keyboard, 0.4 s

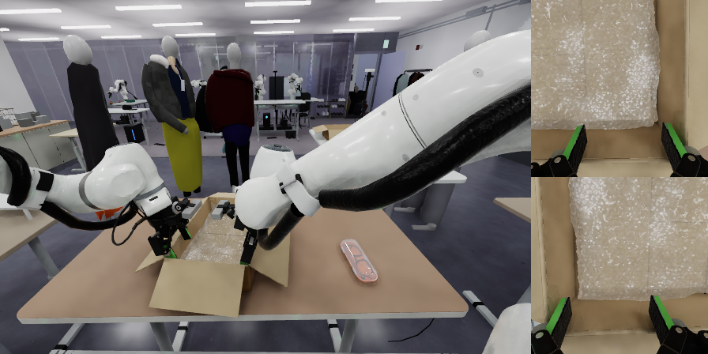R -64 470 473, -27 96 3, 12 0 99, 85. L -268 471 499, 28 96 -3, -12 0 -99, 84. Camera 552, -1 42 91, 100 2 0

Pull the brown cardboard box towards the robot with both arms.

R> d54 f1 s24 q3 L> d54 f1 s35 q3
